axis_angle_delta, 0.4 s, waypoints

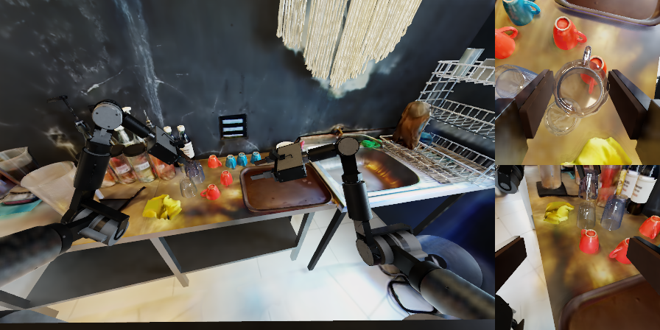R 590 -34 217, 16 89 -42, 98 -17 0, 73. L 669 233 193, 24 -53 -82, -91 -41 0, 40. Base. Head 0 38. Camera 129 0 595, 79 0 -61, -1 -100 0

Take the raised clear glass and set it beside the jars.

right position: 0.0 -0.2 0.2; rotation: 0.21 -0.77 -0.60 0.1; gripper: 7.4
left position: 3.0 6.5 0.0; rotation: 0.00 0.00 1.00 20.1; gripper: 0.0
base: 0.0 0.0 0.0
head: 0.0 -0.1
